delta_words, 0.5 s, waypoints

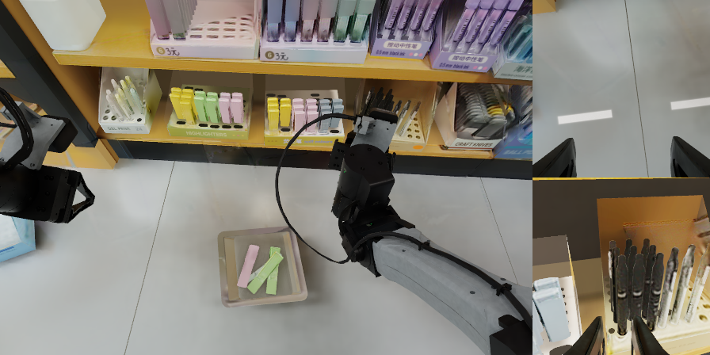R 188 454 387, 31 10 95, 95 -2 -31, 19. L -293 406 221, 7 92 39, 98 0 -17, 59. Camera 678, 0 85 53, 100 0 0

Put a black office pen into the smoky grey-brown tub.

R up 6 away 2 tipaway 0 close 1 L up 2 near 2 tipaway 0 open 1
